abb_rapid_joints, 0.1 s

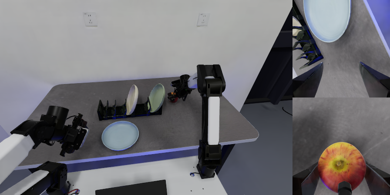R joints -5 120 79 -11 -16 -20, 518 -307 33, 59 22 -78, 34 -94 0, 65. L joints -17 29 29 -50 6 102, 173 224 121, 54 -29 -79, -66 43 -61, 60. Camera -283 5 627, 81 -11 -58, -14 -99 0
T_ROB_R: MoveAbsJ [-4.8,119.8,78.7,-11.1,-16.4,-19.9], vmax, fine, tool0;
T_ROB_R: g_MoveTo 65.4;
T_ROB_L: MoveAbsJ [-17.5,29.5,28.7,-50.1,6.1,102.4], vmax, fine, tool0;
T_ROB_L: g_MoveTo 60.2;

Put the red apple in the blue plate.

T_ROB_R: MoveAbsJ [-5.0,119.6,78.4,-10.9,-16.2,-19.7], vmax, fine, tool0;
T_ROB_R: g_MoveTo 47.8;
T_ROB_L: g_MoveTo 61.5;
